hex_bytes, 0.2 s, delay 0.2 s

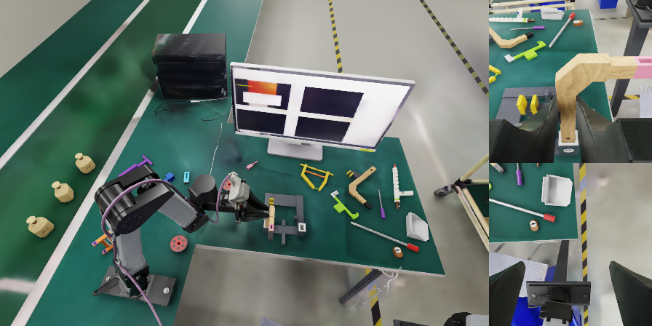R 601 541 311, 8 88 47, 98 1 -18, 87. L 68 730 377, 99 -2 -12, -12 4 -99, 18. Camera 869, 0 79 61, 100 0 0

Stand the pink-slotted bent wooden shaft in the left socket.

8008008008008008000007EF7FC7FD7FC8077F9FFF
